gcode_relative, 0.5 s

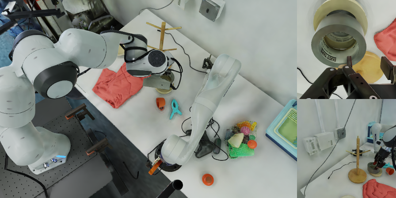R 665 20 111, 25 24 -94, -70 71 0, 52. Camera 296 -400 1093, 22 30 -93, 81 -58 0

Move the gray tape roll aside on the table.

G91 G1 X0.6 Y-1.0 Z-30.9 A0.0 B0.0 C0.0 S52.4
